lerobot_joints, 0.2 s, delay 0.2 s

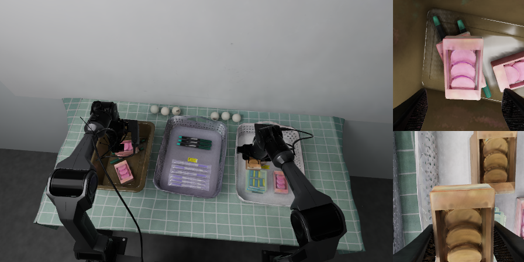R joints 17 99 -77 -2 65 20, 347 -196 139, 11 0 -99, 0 -100 0, 50. L joints 3 109 -85 -1 69 80, 380 309 125, 8 1 -100, -98 -18 -8, 71. Camera -30 0 980, 49 2 -87, 8 -100 2
{"right_j1.pos": 17.4, "right_j2.pos": 98.9, "right_j3.pos": -77.2, "right_j4.pos": -2.1, "right_j5.pos": 65.2, "right_j6.pos": 20.4, "right_grip.pos": 50, "left_j1.pos": 3.5, "left_j2.pos": 109.1, "left_j3.pos": -85.1, "left_j4.pos": -0.6, "left_j5.pos": 69.3, "left_j6.pos": 80.3, "left_grip.pos": 72}

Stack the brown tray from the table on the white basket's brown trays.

{"right_j1.pos": 7.6, "right_j2.pos": 111.3, "right_j3.pos": -87.7, "right_j4.pos": -0.2, "right_j5.pos": 64.1, "right_j6.pos": 9.4, "right_grip.pos": 38, "left_j1.pos": 3.5, "left_j2.pos": 109.1, "left_j3.pos": -85.1, "left_j4.pos": -0.6, "left_j5.pos": 69.3, "left_j6.pos": 80.3, "left_grip.pos": 72}
